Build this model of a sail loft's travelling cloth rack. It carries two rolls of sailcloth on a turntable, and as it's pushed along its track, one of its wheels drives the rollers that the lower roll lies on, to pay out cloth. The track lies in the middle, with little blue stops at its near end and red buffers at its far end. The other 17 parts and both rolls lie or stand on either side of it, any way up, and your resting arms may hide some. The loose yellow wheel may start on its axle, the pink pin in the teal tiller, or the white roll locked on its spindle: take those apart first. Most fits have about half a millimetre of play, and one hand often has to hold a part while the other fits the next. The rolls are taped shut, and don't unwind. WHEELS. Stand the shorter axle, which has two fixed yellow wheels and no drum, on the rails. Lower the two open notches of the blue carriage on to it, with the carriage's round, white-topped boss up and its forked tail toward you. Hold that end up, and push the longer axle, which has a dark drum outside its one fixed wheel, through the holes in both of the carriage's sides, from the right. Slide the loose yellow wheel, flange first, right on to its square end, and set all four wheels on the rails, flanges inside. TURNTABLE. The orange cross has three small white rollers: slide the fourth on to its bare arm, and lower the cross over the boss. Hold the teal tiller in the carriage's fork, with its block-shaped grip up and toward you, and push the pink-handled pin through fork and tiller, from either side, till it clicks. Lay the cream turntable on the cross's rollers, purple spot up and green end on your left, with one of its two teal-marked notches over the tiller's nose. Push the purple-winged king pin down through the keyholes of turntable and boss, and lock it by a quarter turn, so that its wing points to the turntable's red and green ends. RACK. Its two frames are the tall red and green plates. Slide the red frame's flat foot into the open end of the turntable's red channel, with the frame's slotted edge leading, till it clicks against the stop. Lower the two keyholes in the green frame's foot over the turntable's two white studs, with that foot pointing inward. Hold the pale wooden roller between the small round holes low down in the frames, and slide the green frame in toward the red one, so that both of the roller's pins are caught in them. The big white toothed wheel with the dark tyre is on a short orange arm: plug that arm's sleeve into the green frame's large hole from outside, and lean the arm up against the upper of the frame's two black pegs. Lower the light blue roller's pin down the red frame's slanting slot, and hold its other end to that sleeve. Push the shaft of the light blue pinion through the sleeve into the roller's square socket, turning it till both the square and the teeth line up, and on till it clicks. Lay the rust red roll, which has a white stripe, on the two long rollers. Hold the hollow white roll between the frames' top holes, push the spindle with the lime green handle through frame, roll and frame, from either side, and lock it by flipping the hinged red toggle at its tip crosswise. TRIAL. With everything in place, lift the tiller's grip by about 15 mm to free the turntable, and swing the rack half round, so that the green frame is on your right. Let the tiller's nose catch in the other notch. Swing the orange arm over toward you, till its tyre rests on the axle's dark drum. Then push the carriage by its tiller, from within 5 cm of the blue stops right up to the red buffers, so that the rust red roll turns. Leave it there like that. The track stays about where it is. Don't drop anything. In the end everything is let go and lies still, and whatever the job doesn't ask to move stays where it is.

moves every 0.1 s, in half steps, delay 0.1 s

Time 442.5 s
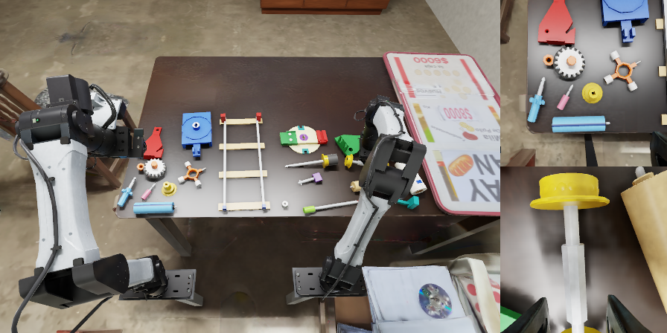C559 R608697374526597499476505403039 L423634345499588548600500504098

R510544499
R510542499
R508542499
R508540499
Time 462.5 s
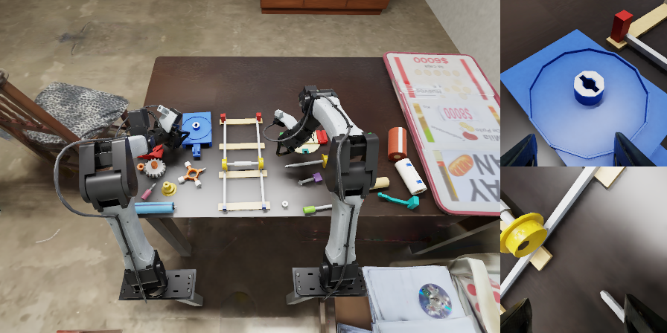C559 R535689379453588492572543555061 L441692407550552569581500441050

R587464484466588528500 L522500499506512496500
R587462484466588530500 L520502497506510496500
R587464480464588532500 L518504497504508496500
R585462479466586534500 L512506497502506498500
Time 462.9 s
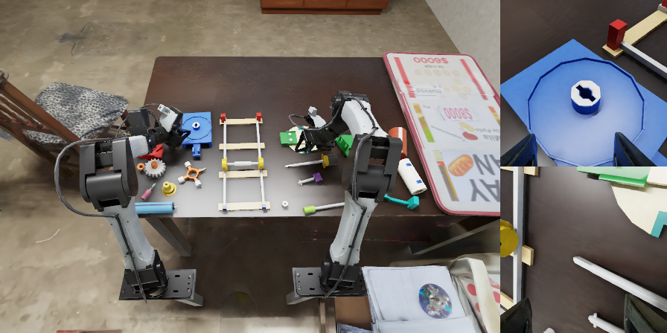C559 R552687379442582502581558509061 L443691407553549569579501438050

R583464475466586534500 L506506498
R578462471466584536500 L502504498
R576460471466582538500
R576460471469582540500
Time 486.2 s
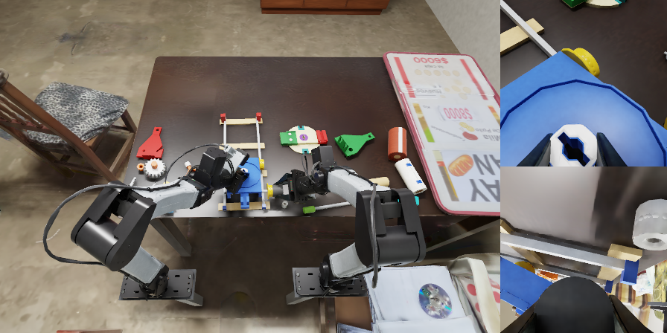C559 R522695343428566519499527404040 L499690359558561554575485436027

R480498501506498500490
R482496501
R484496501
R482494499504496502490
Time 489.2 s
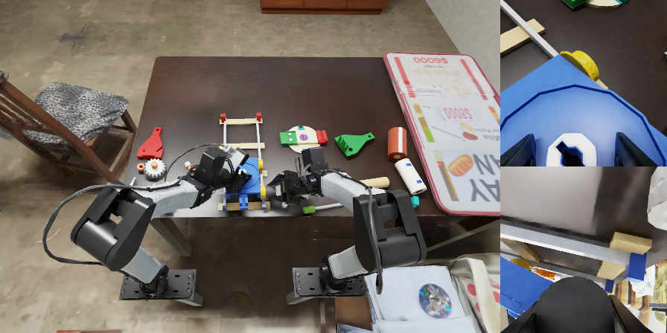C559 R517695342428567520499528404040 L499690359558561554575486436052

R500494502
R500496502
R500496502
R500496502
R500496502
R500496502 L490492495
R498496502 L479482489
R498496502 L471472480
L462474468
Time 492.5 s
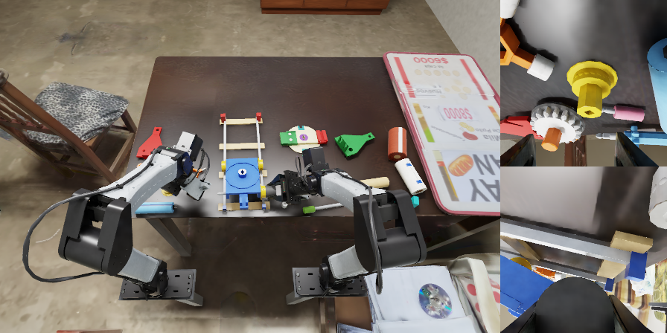C559 R517695342427566520499528404040 L439690349462588528459511410052

L479512481483504517500
L479514479483504517500
L479516477483502515500
L481516477483502515500
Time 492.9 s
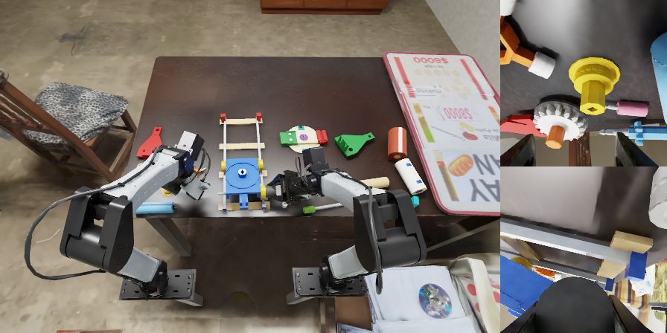C559 R517695342427566520499528404040 L438690350461587528457510410052

L483514479485502513500
L487510479487502509500
L491506481490502507500
L493504484492500505500
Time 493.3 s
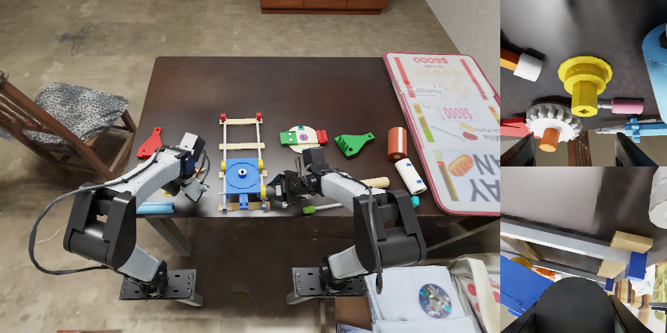C559 R517695342427566520499528404040 L436691348457587525456504410052

L495504488
L497504492
L500504496
L500504498
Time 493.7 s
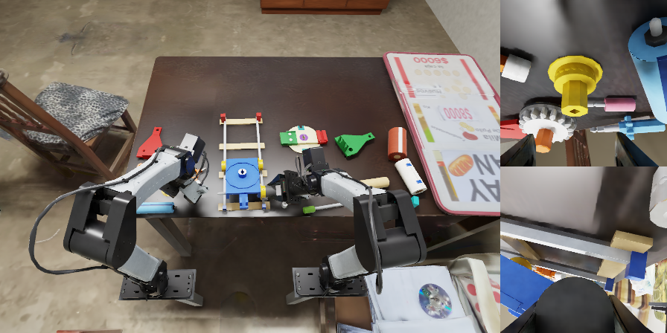C559 R517695342427566520499528404040 L436691347456587523456501410052

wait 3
L494512502500498500492
L486524507500498500492
L481536511
L479542517
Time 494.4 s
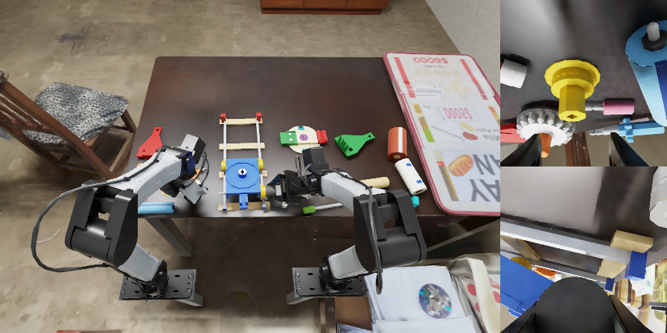C559 R517695342427566520499528404040 L435694347455587521456499410044

L479538523
L482530525508500497500
L486524525510500497500
L487522521508500497500
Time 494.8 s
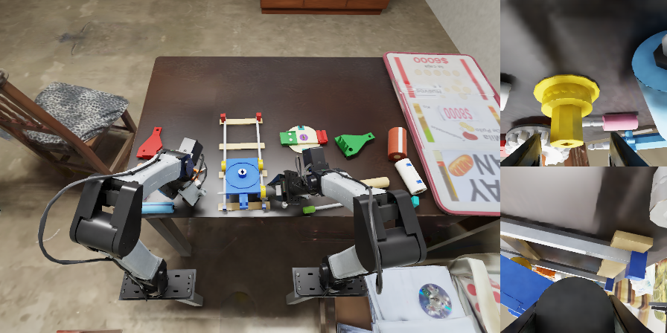C559 R517695342427566520499528404040 L432699348454587520456498410044

L487520519508500497500
L489516517506500498500
L489516515506500498500
L489516515506500498500
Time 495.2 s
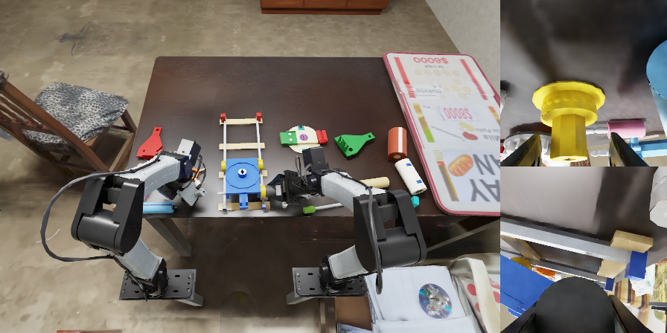C559 R517695342427566520499528404040 L431701349455587521455498411044

L489516513506498498500
L491512511506498498500
L493508510506498498500
L493506510506498498500
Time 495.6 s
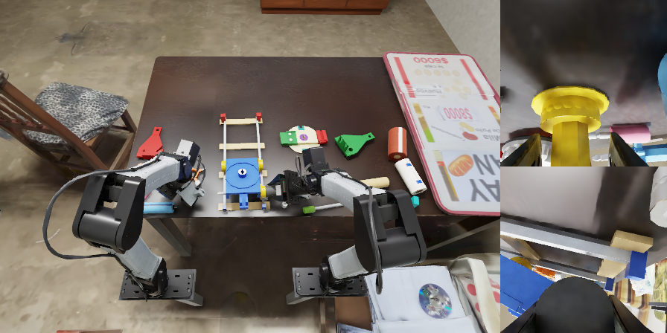C559 R517695342427566520499528404040 L431703350455586522455499411044

L493506508506498498500
L493506508
L494504506
L498502506
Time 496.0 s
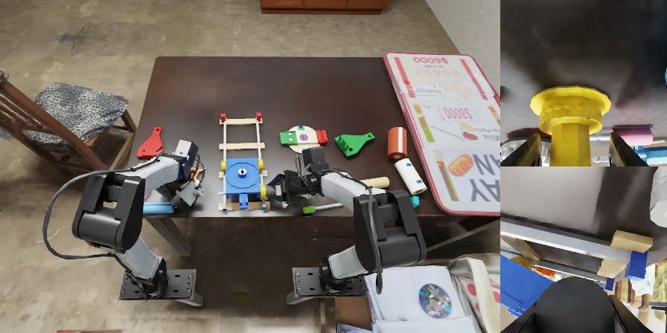C559 R517695342427566520499528404040 L430703350455586523456500410044

L502502504
hold
hold
hold
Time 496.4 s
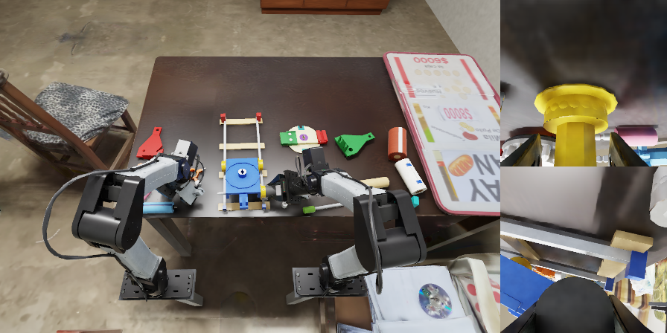C559 R517695342427566520499528404040 L430703351455586524456502410044

hold
L500502498498500498460
L502502498498500498460
L502500498498500498478
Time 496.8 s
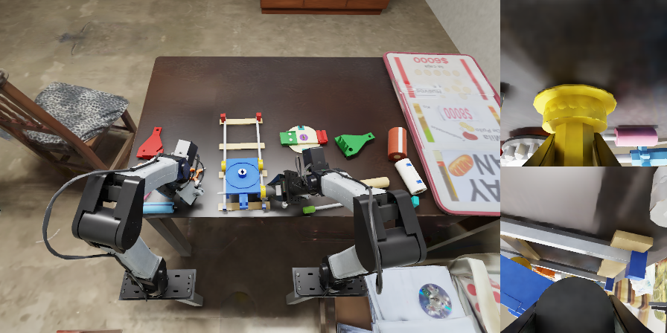C559 R517695342427566520499528404040 L430703351455586524456501410021

L502500498498500498480
L502500498498500498480
L502500498498500498480
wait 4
L500482500
L500464502500500502490
L502438500502500498490
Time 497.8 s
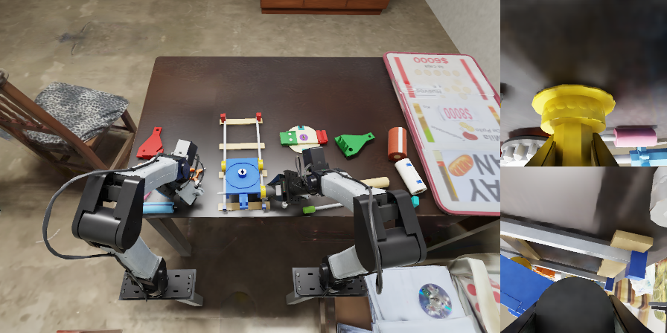C559 R517695342427566520499528404040 L430703350456587522456500410021

L504414502504500496490
L520412499505496478490
L534420492505494460490
L557440476500492438490
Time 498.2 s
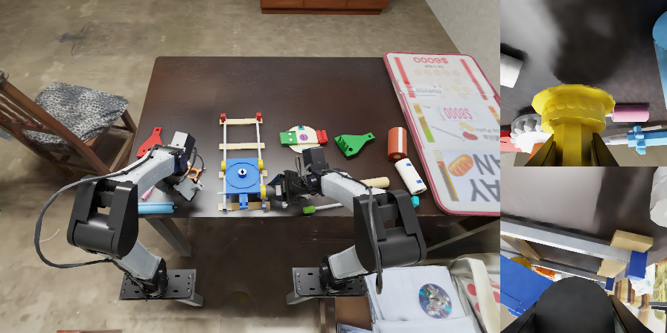C559 R517695342427566520499528404040 L432693351463590522457504410021

L578454467497490420490
L598450468498490408490
L610440471500488400490
L615458481499490396490
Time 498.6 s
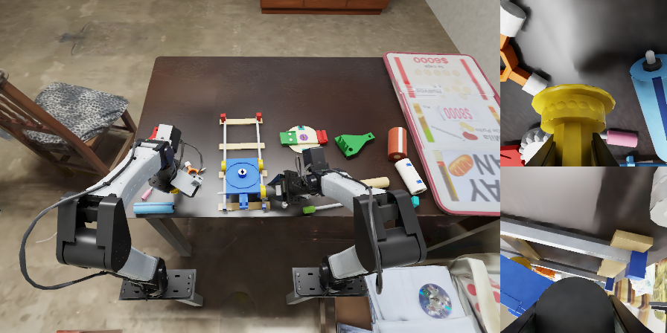C559 R517695342427566520499528404040 L442689345499599516466515407021

L616478489497490392490
L608510491495490390490
L602536491495492390490
L590538496499490392490
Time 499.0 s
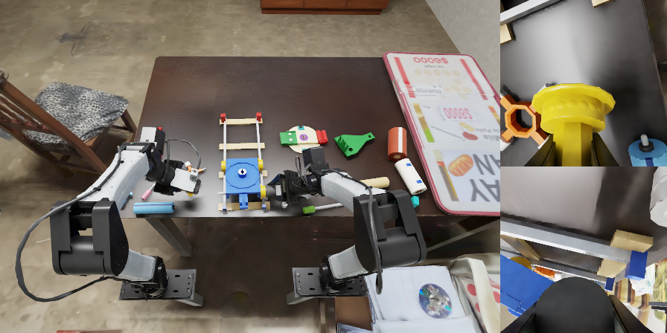C559 R517695342427566520499528404040 L454691341545589511483521404021

L580524503505490395490
L569496512514490409490
L563480514521490420490
L557470516520496443490
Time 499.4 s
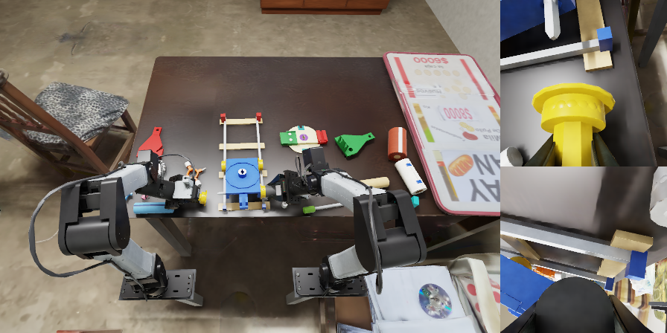C559 R517695342427566520499528404040 L463698338577563512499520402021

L553470515517498459490
L537470520514500473490
L529476512509500481490
L522480507507502486490
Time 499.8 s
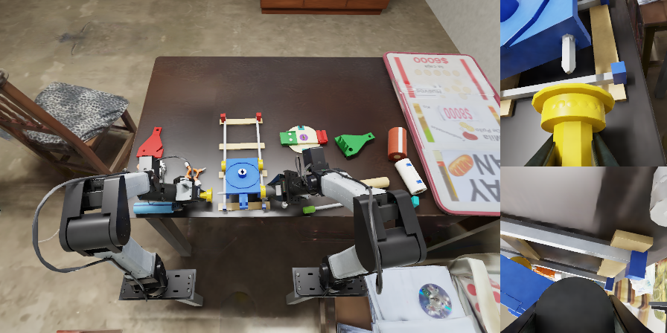C559 R517695342427566520499528404040 L466696340584552517504525403021

L520484503505502490490
L518486499505502490490
L518486499503502490490
L514488499503502492490
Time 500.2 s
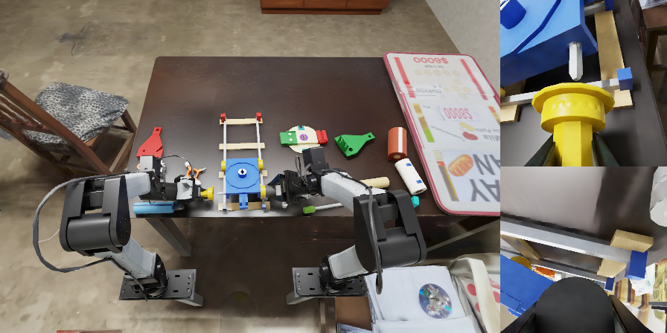C559 R517695342427566520499528404040 L468696340585550517505525403021

L508488501504502494490
L504492502
L502494500
hold
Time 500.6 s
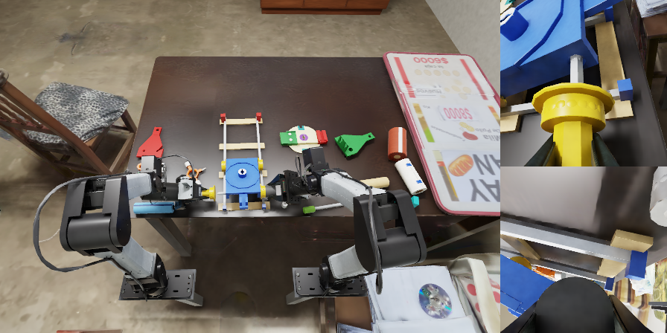C559 R517695342427566520499528404040 L469695340586547517505526404021

hold
hold
L496500498512498503490
L494500498522496505490
L494498500530496504490
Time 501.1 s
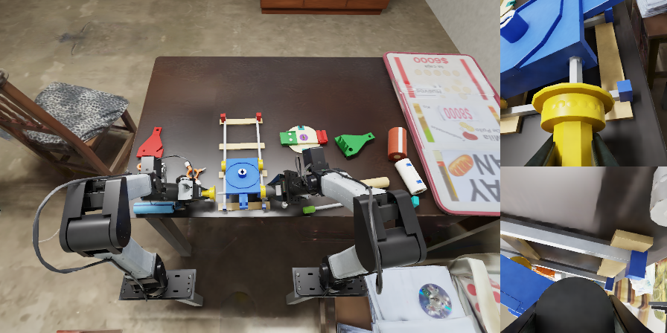C559 R517695342427566520499528404040 L469695338586547519505529405021

L491496509534494506490
L491496515528496506490
L491496517518496505490
L491498521512496503490
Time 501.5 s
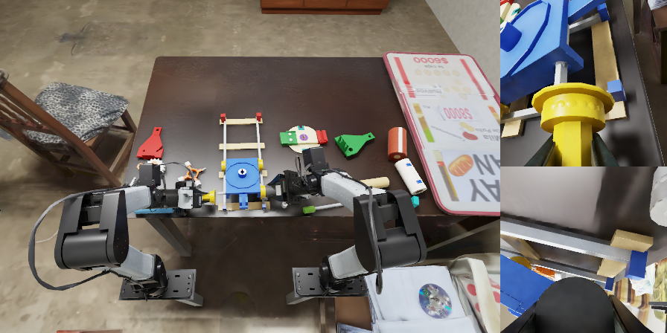C559 R517695342427566520499528404040 L469694337586545525505541409021

L491500515506496504490
L491502511504496504490
L493504508
L492504506
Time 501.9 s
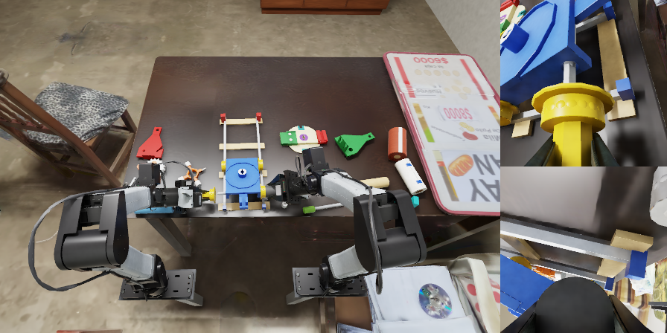C559 R517695342427566520499528404040 L469694338586544526505543410021

L494504504
L494504502
L496504502
L496504502
L496504502
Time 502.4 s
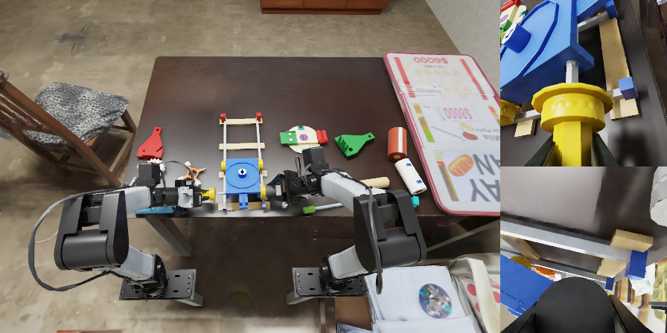C559 R517695342427566520499528404040 L469694339585545527505544410021

L496504500
hold
hold
hold
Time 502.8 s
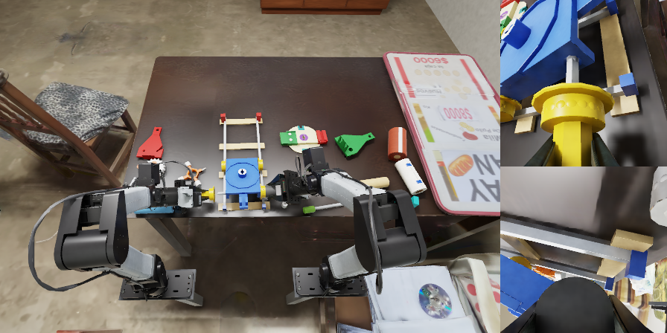C559 R517695342427566520499528404040 L468694339585546528506544410021

hold
L508500499
L514500499
L518498501
L522496503
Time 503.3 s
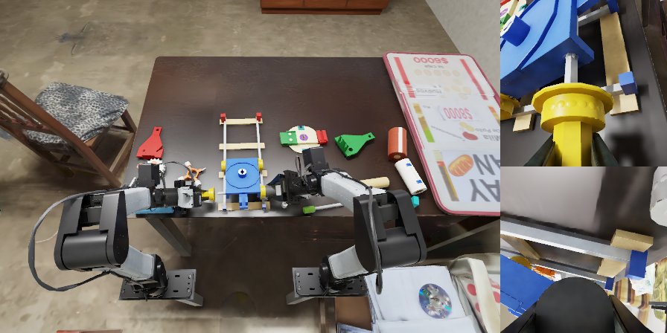C559 R517695342427566520499528404040 L469695339584546528507543410021

L524494504502504498490
L524494504
L522496505494502498490
L522498503488502499490
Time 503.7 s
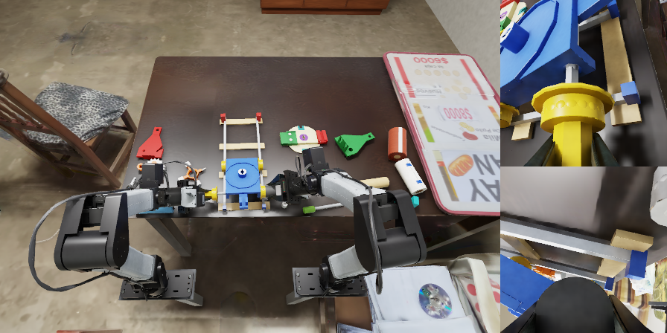C559 R517695342427566520499528404040 L471694339585545527506543410021

L518498503502502500490
L514498505518502503490
L512498503514502501490
L510498501502502502490
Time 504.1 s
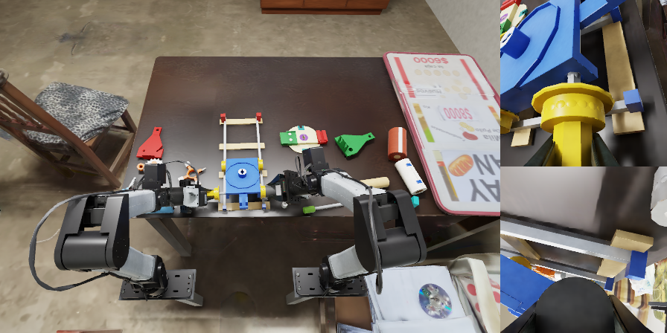C559 R517695342427566520500528404040 L472694339585544529507545411021

L510498501
L510498501
L508498501
L508498501
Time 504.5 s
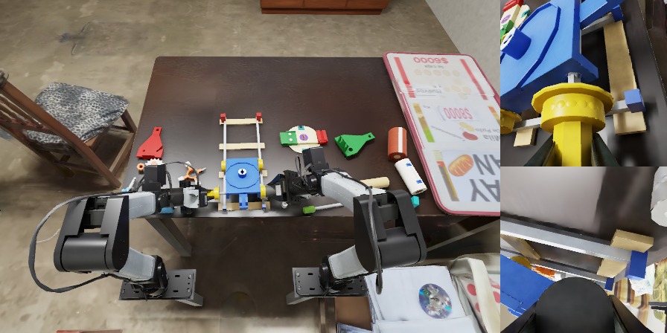C559 R517695342427566520500528404040 L473694339585544529507545411022

L508498501
L508498501
L508498501
L506498502
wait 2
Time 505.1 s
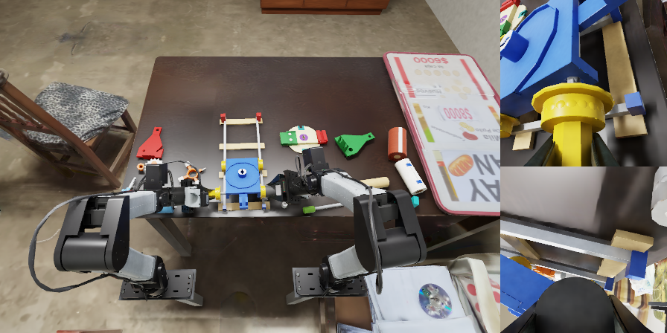C559 R517695342427566520500528404040 L473694340584546528506544411022

hold
hold
L508498501
L514498501
L516498501
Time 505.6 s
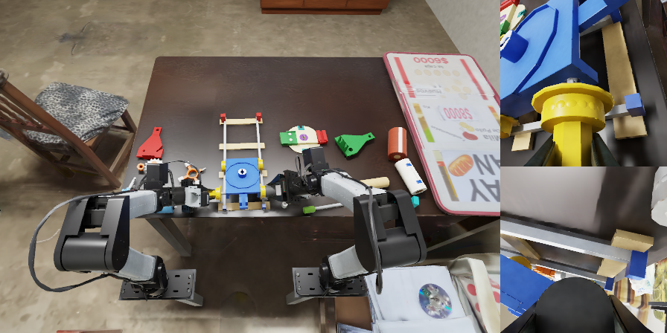C559 R517695342427566520500528404040 L474694340584546528506543410022

L516498499
L518498499504502498490
L516498499506502498490
L516498499506502498490
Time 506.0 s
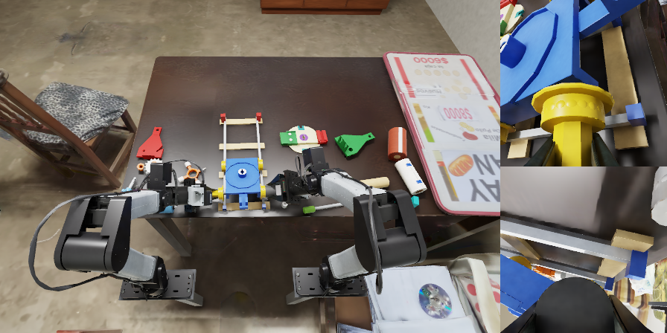C559 R517694342427566520500528404040 L476694340584547527506542409022

L518496497508504495490
L516496497508504495490
L512498495508504495490
L510498495508504497490
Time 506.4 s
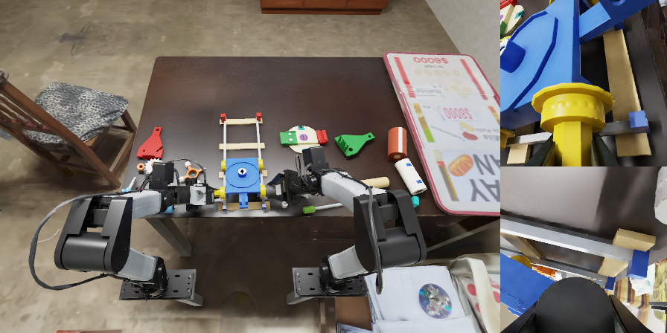C559 R517694342427565520500529404040 L477694340584547527506542409022

L508498495508504497490
L508498495508504497490
L508498494508504495490
L506498496506504498490
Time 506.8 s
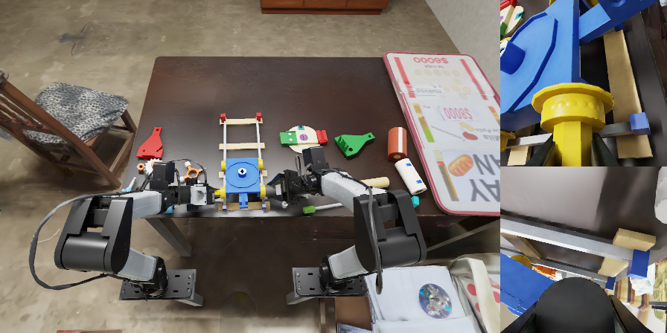C559 R517694342427566520499529404040 L478694340584546527506543410022

L506498496504504498490
L506498494
L506498496
L506498496
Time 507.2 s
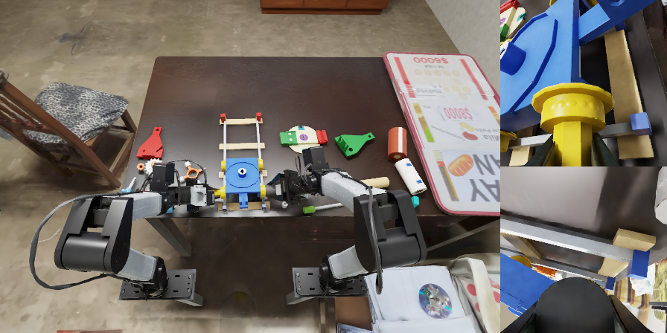C559 R517694342427566520500529404040 L478694340584546528506544410022

L506498496
L506498496
L506498496
L502500498500502498526
L500500500500500500525
L500502500500500500521
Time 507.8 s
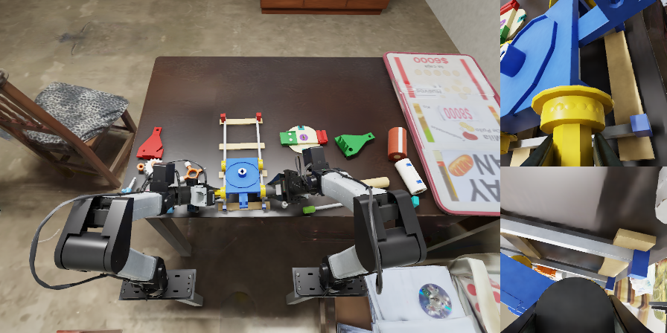C559 R517694343427565520499529404040 L479694340585545527505545411045

R502504496 L492504505
R502504496 L488506505498494502500
R502504498 L486506505496494502500
R502504496 L472502502494492502500
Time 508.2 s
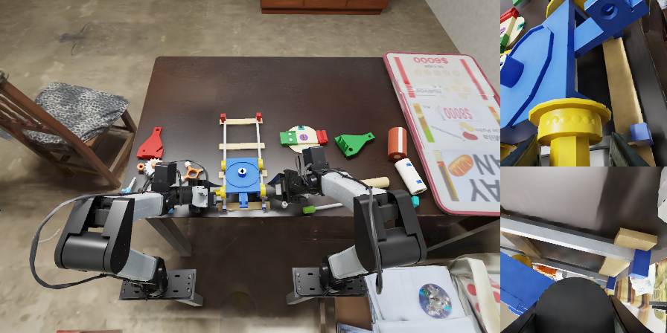C559 R517694343427565520499529404040 L479693340586544527504546411045

R502504498 L460496499494492502500
R502504498 L464496496494492502500
R502504498 L464488494494494502500
R502504498 L467484492496496502500
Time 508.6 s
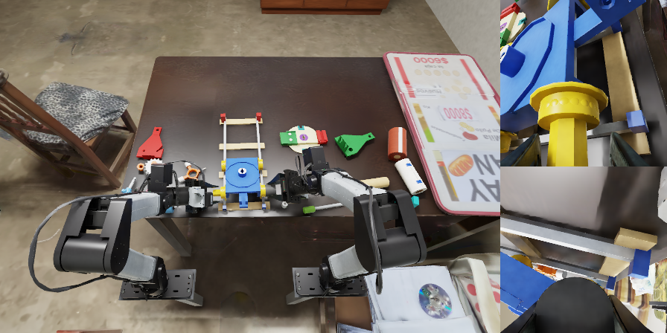C559 R517694343427565520499529404040 L477693339585544527505546411045

R502504498 L466484494494496502500
R502504498 L468482498
R502504498 L472482502
R502504498 L472482500
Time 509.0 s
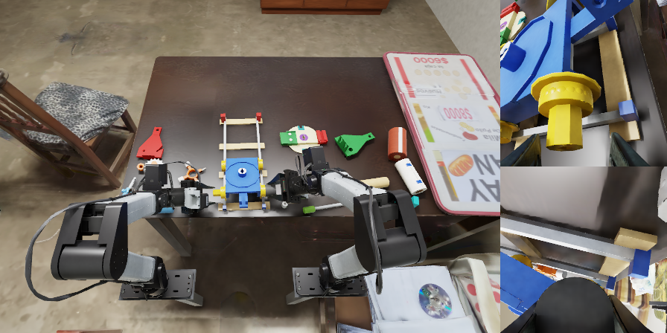C559 R517694343427565520499529404040 L473692338585545527505545411045

R502504498 L472482498
R502504498 L472480498
R502504498 L476480502
R502504498 L482484503
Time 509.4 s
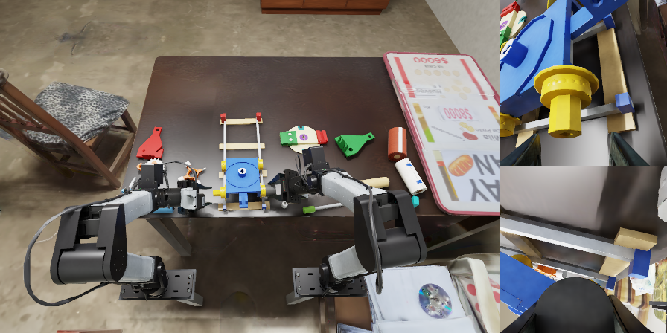C559 R517694343427565520499529404040 L471691337585545527504545411045

R502504498 L484486503
R500504498 L486488505498494500500
R502504498 L484488507498494500500
R502502498 L484486507498494500500
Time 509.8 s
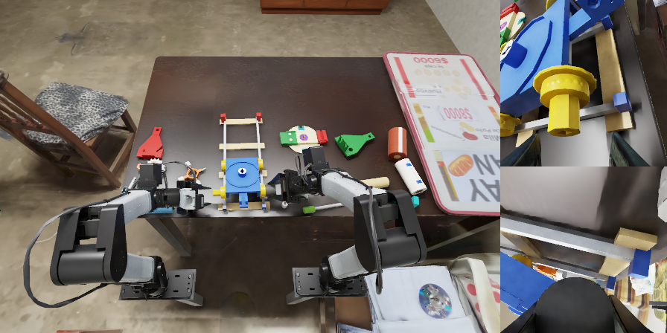C559 R517694343427565520499529404040 L471691337585545527504545411045

R500502498 L488488505
R500504498 L494494500
hold
hold
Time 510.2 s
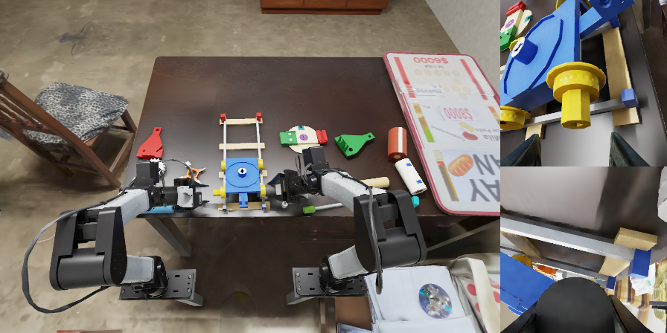C559 R517694343427565520499529404040 L469689337585545528506545411045

hold
hold
hold
hold
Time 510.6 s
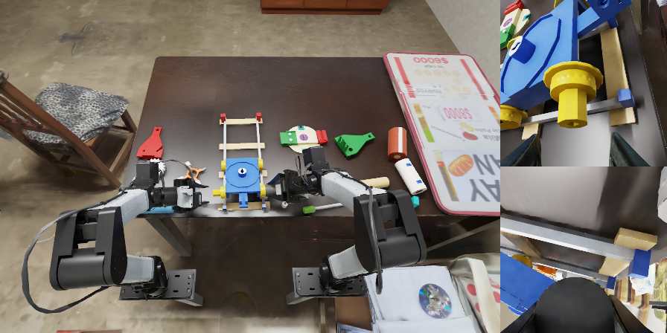C559 R517694343427565520499529404040 L469689337585545528506544410045

R506508500
R510514499498504500490
R510520497
R512524497
R512520499
R512520499496504500490
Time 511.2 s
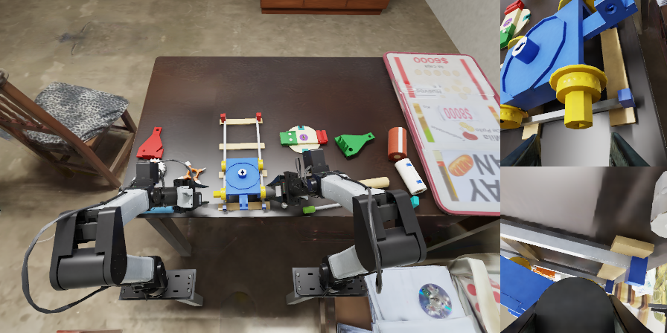C559 R517696342427565521499530405040 L469689337585545528506544410045

R512522501
R512524501
R510524501496504498490
R510522503
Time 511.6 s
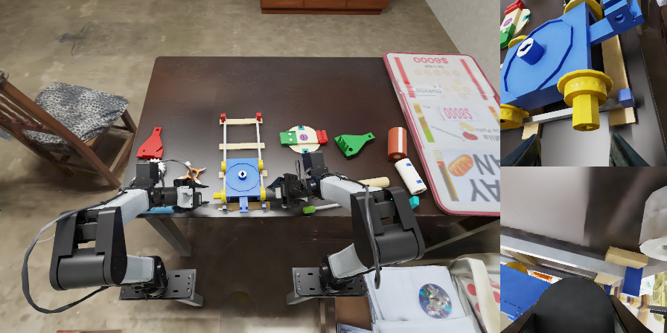C559 R517699341426565520499529404040 L469689337585545528506544410045

R510520505
R510516505
R510510505
R510508505
